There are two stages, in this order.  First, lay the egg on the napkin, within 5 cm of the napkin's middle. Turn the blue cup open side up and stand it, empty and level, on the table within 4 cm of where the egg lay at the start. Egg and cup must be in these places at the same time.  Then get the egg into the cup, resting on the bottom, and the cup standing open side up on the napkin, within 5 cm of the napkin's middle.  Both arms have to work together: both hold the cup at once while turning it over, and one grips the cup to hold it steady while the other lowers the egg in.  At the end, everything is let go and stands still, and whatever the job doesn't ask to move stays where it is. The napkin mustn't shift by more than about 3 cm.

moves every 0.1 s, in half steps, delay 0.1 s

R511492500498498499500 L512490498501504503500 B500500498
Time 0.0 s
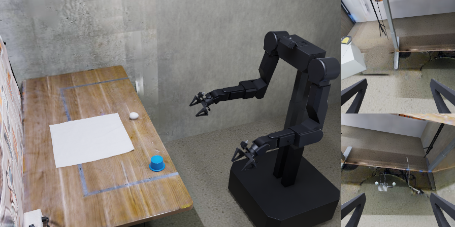C534 R538820724416551479466483593099e647799772 L589823598424553462463512592099e702799635

R525484501 L526480493499506502500
R547458506497494497500 L555454487500512506500
R569446510496490494500 L581438474499516508500
R580420521496490499500 L605418462494518510500
R586406528494490500500 L607404469497524512500
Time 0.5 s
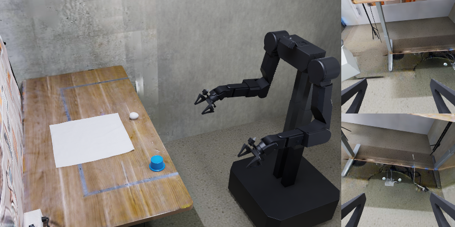C534 R548813723421555472460488591099e653799775 L598815599417550474473505596099e713797631

R591398521494488500500 L608398472497524514500
R593400522494488500500 L609400470495524513500
R590400518494488500500 L607406474496524511500
R591404521496488500500 L605410473496524511500
R575418517495490502500 L587424476494520509500
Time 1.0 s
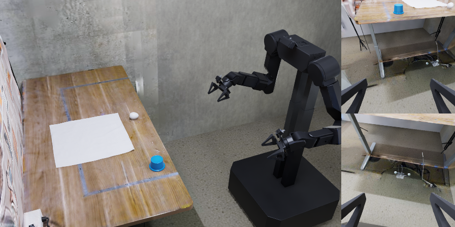C534 R571793726429558460449498586099e665796785 L624793595408538497495497600099e740783619

R561434515497492501500 L572442481494514504500
R539458511 L544462492499510504500
R522472511 L528480494496506500500
R511490511 L512490496
R507498509 L506496496
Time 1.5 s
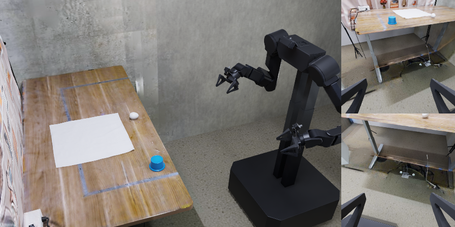C534 R582781727431557454444500583099e669794790 L636782592406533505505498600099e753771615

R504500510 L503498499
R503502508 L503496499
R503502508
R503502508 L503496499
R503500508
R500500504
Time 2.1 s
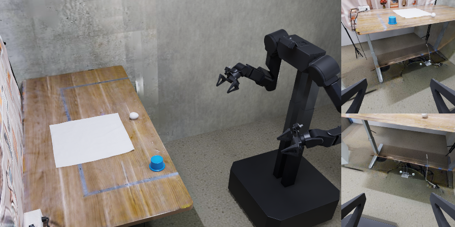C534 R582781728431557455445500583099e670794790 L637782591406534505505499600099e754770614

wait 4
B505499500
B509497500
B514495500
B518494500
B519493500
B520492500
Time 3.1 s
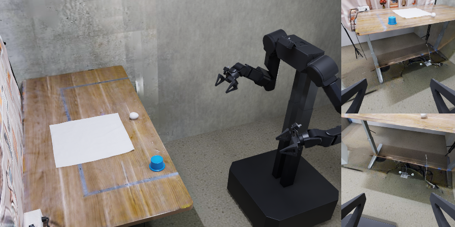C534 R580781728431557455445499583099e667794790 L634781591406534506506499600099e752770614

B520492500
B520492500
B520492500
B520492500
B520492500
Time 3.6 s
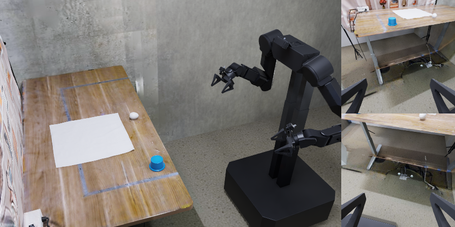C534 R573781728431557455445499583099e661794790 L628781591406534506506499600099e745770613

B520492500
B520493500
B520493500
B520493500
B519492500
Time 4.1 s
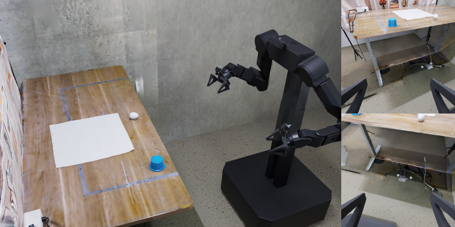C534 R567781727431557455445499583099e655794790 L622781590406534506506499600099e739770613

B519492500
B519492500
B520492500
B520492500
B520492500
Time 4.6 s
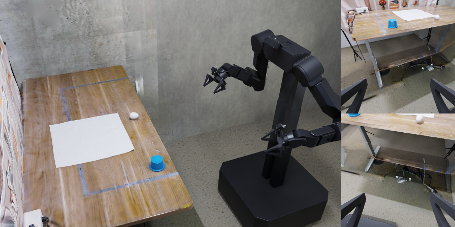C534 R561781727431557455445499583099e649794789 L616781590406534506506499600099e733770613

B520492500
B520492500
B520492500
B520492500
B520492500
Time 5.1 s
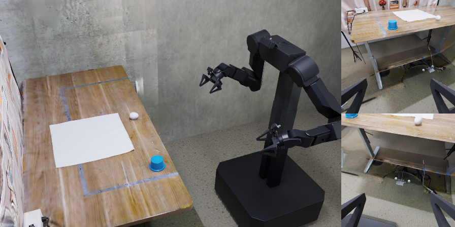C534 R555781727431557455445499583099e642794789 L609781590406534506506499600099e727770613

B520492500
B520493500
B520493500
B519493500
B519492500
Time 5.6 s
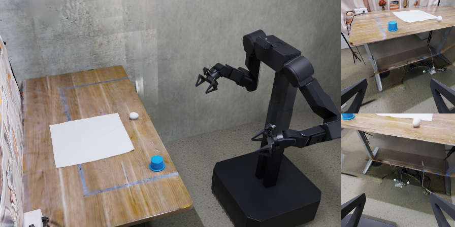C534 R548781727431557455445499583099e636794789 L603781590406534506506499600099e720770612

B519492500
B519492500
B520492500
B520492500
B520492500
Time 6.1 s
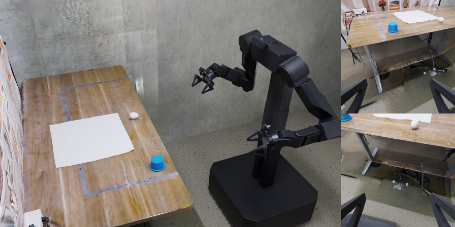C534 R542781726431557455445499583099e630794789 L597781589406534506506499600099e714770612

B520492500
B520492500
B520492500
B520492500
B520492500
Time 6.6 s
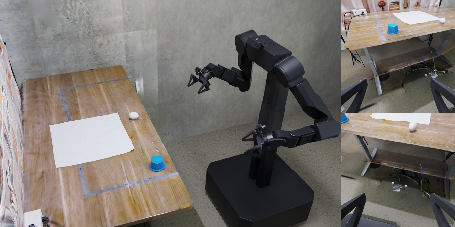C534 R536781726431557455445499583099e624794788 L591781589406534506506499600099e708770612

B520493500
B520493500
B520493500
B520492500
B519492500
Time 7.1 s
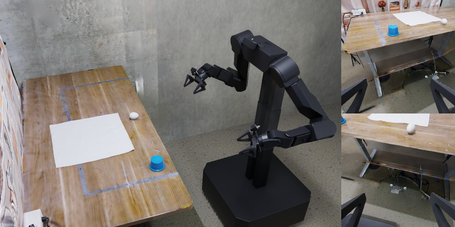C534 R530781726431557455445499583099e618794788 L585781589406534506506499600099e702770611

B519492500
B519492500
B520492500
B520492500
B520492500
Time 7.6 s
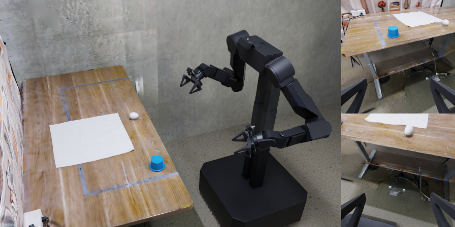C534 R524781726431557455445499583099e611794788 L579781589406534506506499600099e696770611

B520492500
B520492500
B520492500
B520492500
B520492500
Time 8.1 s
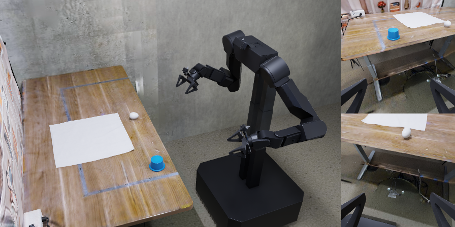C534 R517781725431557455445499583099e605794788 L572781588406534506506499600099e690770611

B520492500
B520492500
B520493500
B520493500
B519493500
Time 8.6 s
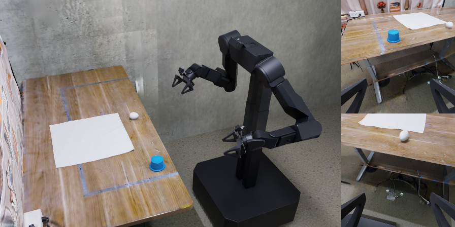C534 R511781725431557455445499583099e599794787 L566781588406534506506499600099e683770611

B519492500
B519492500
B520492500
B520492500
B520492500
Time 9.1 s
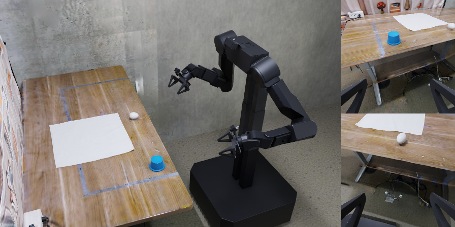C534 R505781725431557455445499583099e593794787 L560781588406534506506499600099e677770610

B520492500
B520492500
B520492500
B520492500
B520492500
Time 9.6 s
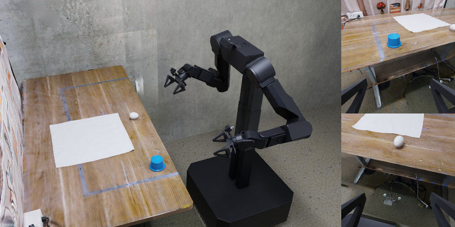C534 R499781725431557455445499583099e587794787 L554781588406534506506499600099e671770610

B520492500
B520492500
B519493500
B519493500
B519493500
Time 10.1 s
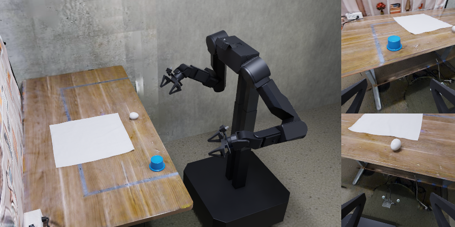C534 R493781724431557455445499583099e580794786 L547781587406534506506499600099e665770610

B520492500
B520492500
B520492500
B520492500
B520492500
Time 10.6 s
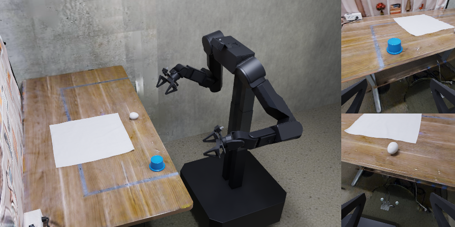C534 R486781724431557455445499583099e574794786 L541781587406534506506499600099e659770610

B520492500
B520492500
B520492500
B520492500
B520492500
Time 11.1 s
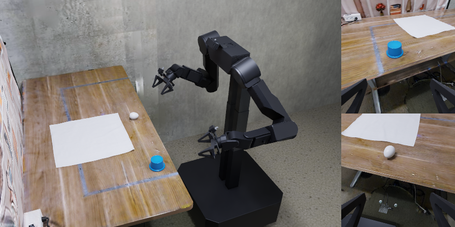C534 R480781724431557455445499583099e568794786 L535781587406534506506499600099e652770609

B519492500
B519492500
B519492500
B520493500
B520493500
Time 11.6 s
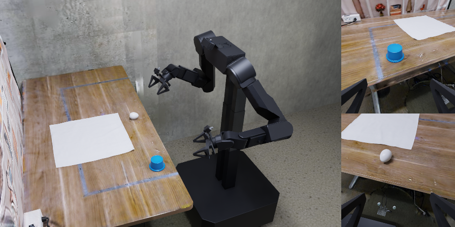C534 R474781724431557455445499583099e562794786 L529781587406534506506499600099e646770609

B520493500
B520492500
B520492500
B520492500
B520492500
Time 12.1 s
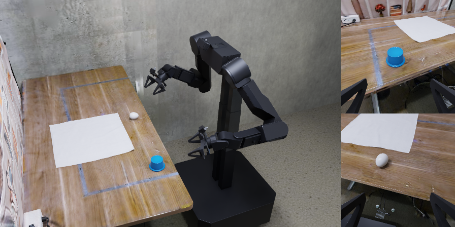C534 R468781723431557455445499583099e556794785 L523781586406534506506499600099e640770609

B520492500
B520492500
B519492500
B519492500
B519492500
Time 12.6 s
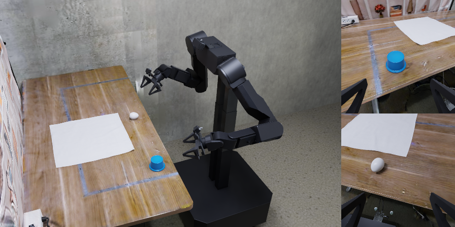C534 R462781723431557455445499583099e549794785 L516781586406534506506499600099e634770609

B520492500
B520492500
B520493500
B520493500
B520493500
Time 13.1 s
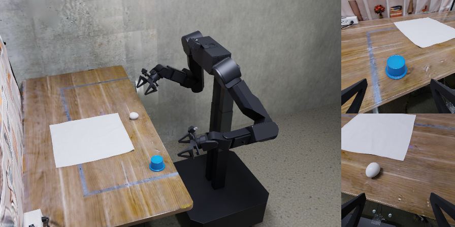C534 R455781723431557455445499583099e543794785 L510781586406534506506499600099e628770608

B520492500
B520492500
B520492500
B515494500
B510495500
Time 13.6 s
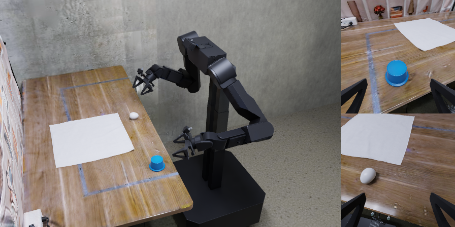C534 R449781722431557455445499583099e537794785 L504781585406534506506499600099e622770608

B506497500
hold
hold
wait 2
R501508487501498496500 L494508500
R502516473503498493500 L487514499
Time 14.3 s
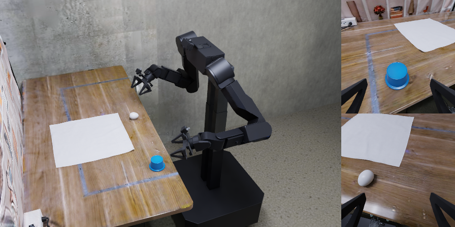C534 R448781723432558455445499583099e534794783 L502781585406534506506499600099e619770608

R501524444507496488500 L475524497
R502536419507494483500 L467534498
R504544392504492478500 L460542499
R507554389508494473500 L457548500
R505546395506494479500 L461546502
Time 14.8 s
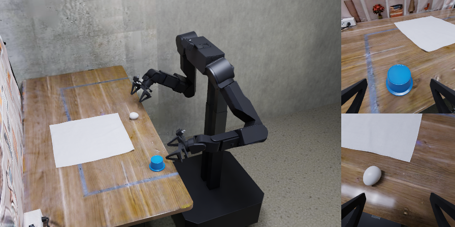C534 R448789710440571462443497582099e527798773 L496786585406534506507502600099e614773606

R505538407505494483500e463514431 L467542502
R506530436503494486500e471506458 L478532502
R504518452502494490500 L483526504
R504510474500498494500 L490518504
R503502477 L493514506
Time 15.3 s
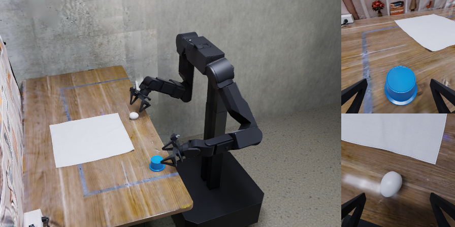C534 R448796696450579464441499580099e520801761 L490792584406534505506501600099e608777605

R502500484 L495510507
R502500484 L495510507
R502500484 L495510507
R502500484 L496508505
R503500488
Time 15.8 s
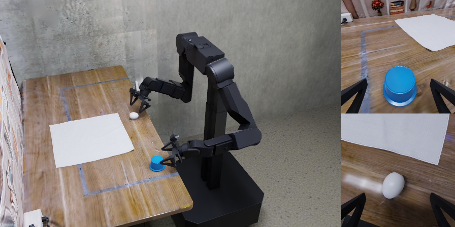C534 R449796695450579464440499580099e520801760 L489793584406534505506500600099e607778606

R502502494
hold
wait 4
R494516493 L491514501
R489530489 L482526502
R486546486 L473538504
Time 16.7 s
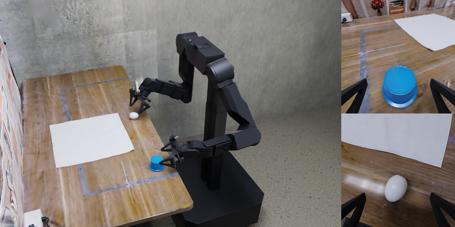C534 R448797693450578463440500580099e520801759 L488795585406534505506500600099e606779606

R484550485 L473542504
R490546487501498496480 L478536502
R492536493501498498480 L483528500
R495518496500500500490 L492514499
R500510500 L496506500
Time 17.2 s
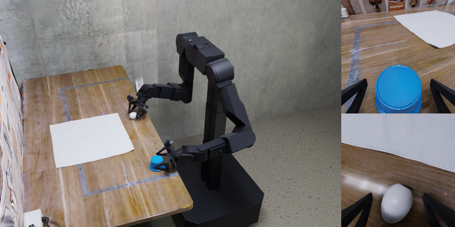C534 R445806690450579463440500580078e520801758 L482802585406534505506500600099e600782607

Re492498510
R500504500e492498510
R499504504502498501489 L500502500500500500489
R494504510502500501489 L500502500500500500489
R494502510502500501482 L500504500500500500482
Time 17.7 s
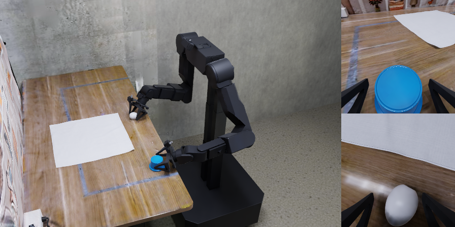C534 R445807689451579462440501580070e520801758 L482802585406534505506500600091e600782607

R494502509502500501489 L500502500500500500489
R495502507500500500470 L500502500500500500471
R499502504500500500476 L500500500500500500478
R499502502500500500488 L500500500500500500488
R499502502500500500488 L500500500500500500490
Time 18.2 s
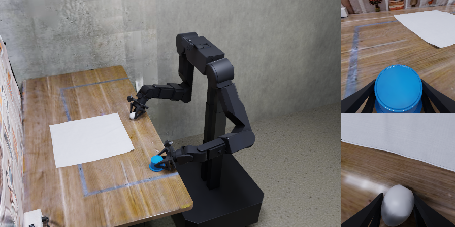C534 R445807689451579462439501579044e519801759 L482803585406534505506500600063e600782607

R499502502500502500488 L500500500500500500490
L500500500500500500490
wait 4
R495482496
R490460492
R459436467499490502490
R433420441496480505490
R400440422495470507490
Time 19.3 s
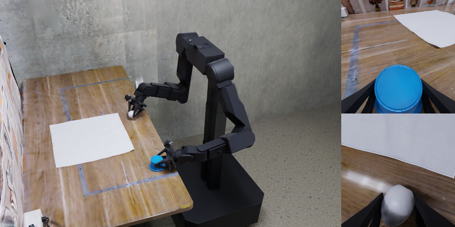C534 R441801687454580462436500577044e510799757 L482803585406534505506500600063e600782607

R392482419497462501490
R386514429505464498490e355436492
R385516431507464498490e356422488
R387514427509460499490
R388514423506462496490
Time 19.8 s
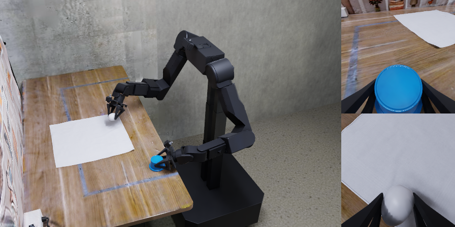C534 R415794665468577445414500550044e477785749 L482803585406534505506500600063e600782607

R389522428508466497490
R391528429507466494490
R426554447507476492490
R456576453507484492490
R490580472508492490490
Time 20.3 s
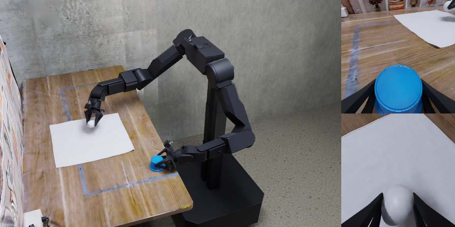C534 R389796650481576438403497525044e452759737 L482803585406534505506500600063e600782607

R510568491508498490490
R513538494504498495490
R515520489
R515502478
R515500478
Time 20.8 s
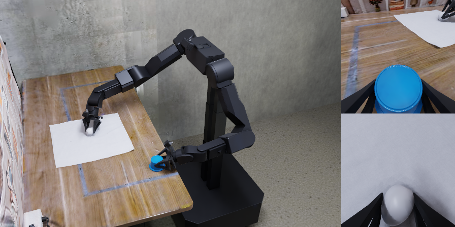C534 R388806650485579440403500525044e448751730 L482803585406534505506500600063e600782607

R515500478
R515500478
R515500478
R511500483
R506500491
hold
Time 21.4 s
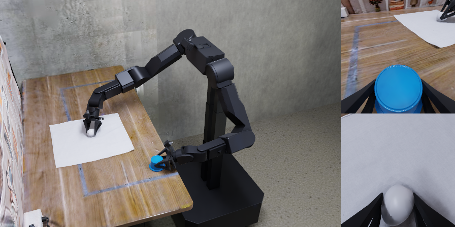C534 R390806647487579440403501523044e448751728 L482803585406534505506500600063e600782607

hold
hold
R499500502500500500531 L498484506
R499500502500500500531 L494466509
R501482513500500500523 L484442535497510507490
R505466526500502500505 L473424556495520513490
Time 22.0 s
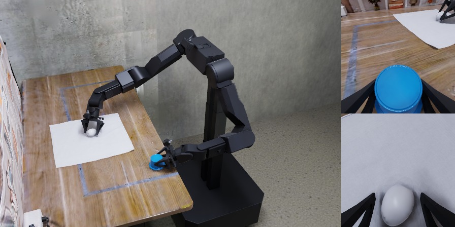C534 R390807648487580442403501522071e449752729 L482800587407535506506499600063e599783607

R515436545490508487526 L459430583492534520490
R522430573488516470526 L450448605490546526490
R525438577485528451515 L449468607489548523490
R535446563483534435500 L449472600489546522490
R547460551483534429500 L448476598489544522490
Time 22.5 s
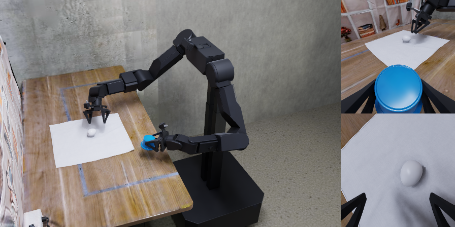C534 R399794658506579439411532533098e454763739 L471786610409517537539511592063e589784603

R551466544484534427500 L449476600491546522490
R555466535481534428500e508512583 L447476606495546524490
R550480559496528434500 L445476607493546523490
R543484575497530432500 L446474608494546521490
R554478558489530429500e530526576 L444472607493546523490
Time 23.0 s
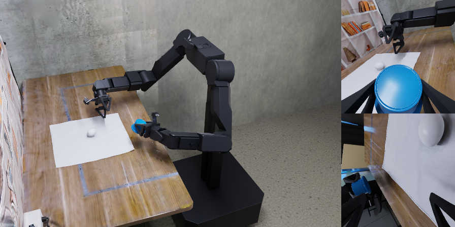C534 R412786667534554423470584545098e460770751 L459778636429505570568531566063e566784599

R557474553489528429500e541532566 L446474608493546523490
R552472557491530432500 L448474610494546521490
R549466556487534430500 L451476601494544519490
R549464556485534429500 L453478596493542517490
R543466549488528439500e564542534 L465488572494530510490
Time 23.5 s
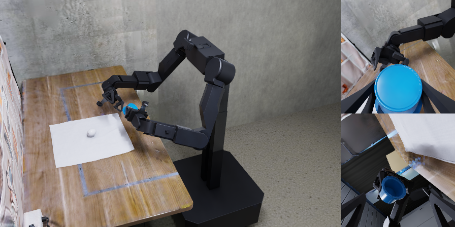C534 R426781678537520409546581536098e470779762 L447770662462499593579552533063e537779599

R542466536486524449500e562540518 L475494552497520507490
R527480530494518467500 L486502531499512504490
R518480524489514479500 L492508520498506499490
R514484508492508486500 L494504510
R510488506494506493500 L497502507
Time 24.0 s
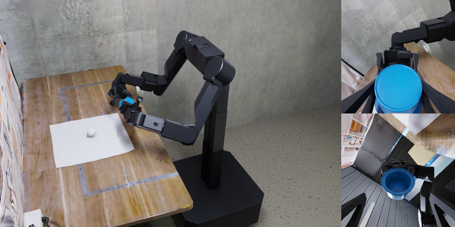C534 R433776686525502403578559521098e482787765 L443768672476500597580557520063e523773600

R505490509494504498500 L498504506
R506494507 L498502506
R505496504 L500502506
R505496504 L498502506
R505496504 L499502504
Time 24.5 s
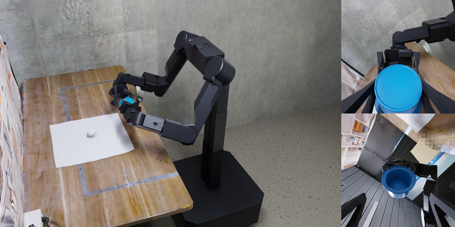C534 R433775686523500403579558519098e484789763 L442768672476500597580557520063e523773600

R503498503 L499504502
hold
hold
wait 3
R504502484
R507502471
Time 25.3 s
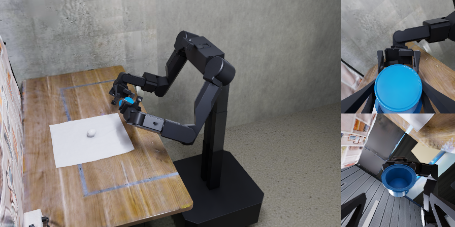C534 R434775686523499403579558518098e485790762 L442768672476500597580557519063e523773601

R514502448
R517500436
R516496438
R512496447
R506496464
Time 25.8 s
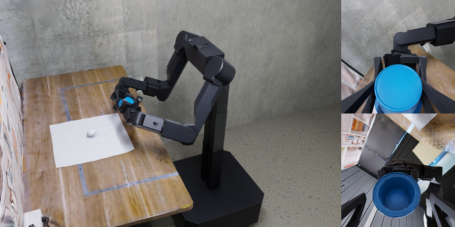C534 R437776674522498402581557517098e487792753 L442768672476500597580557519063e523773601

R504494469
R500494478
R499496487
R498498493
R498500493
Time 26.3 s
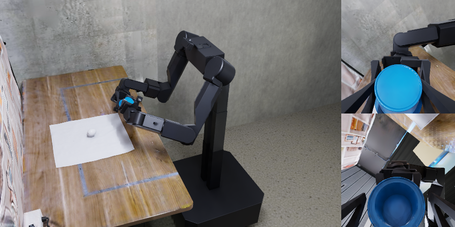C534 R438775670522497402581557517098e488793749 L442768672476500597580557519063e523773601

R499498491
R499498491
R498498493502498501493
R498500495502498501493
R499502497502500501476
R500502500500500500480
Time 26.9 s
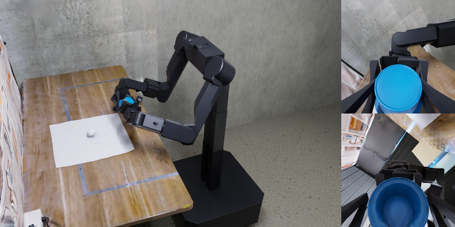C534 R438775669523499403579558518087e487792748 L442768672476500597580557519063e523773601

R499502502500500500490
R499502502500500500492
R500502500500500500492
R500502500500500500492
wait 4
R499502502500500506490 L502500501499500508490
R497502501497500514490 L502502501496500516490
R497500501493500534490 L507506503491502533490
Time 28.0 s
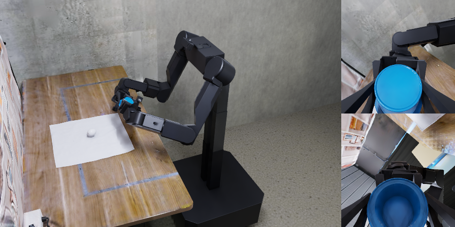C534 R438774669522499403577561517080e487792749 L442768672476499597578560520063e523773600

R497498501489500549490 L512508503487502549490
R504498501487498559490 L517508507485502559490
R506496502486498568490 L517508505484502567490
R508498501486498568490 L519514505484502569490
R510500502486498568490 L517514505484502567490
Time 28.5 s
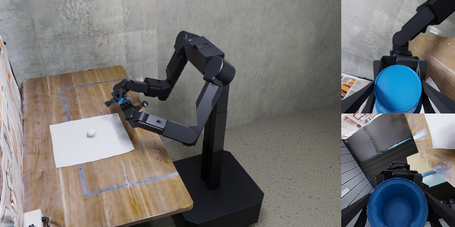C534 R435772668522498402536593506080e487792755 L442769672476500597536593509063e525772598

R510500502486498568490e497494535 L515516506484502567490
R508502501487498566490e492490536 L512520503483502564490
R507508503490498565490 L508526501484500562490
R505510504489500567490 L504526501483500564490
R504512506490500565490 L499528504484500562490
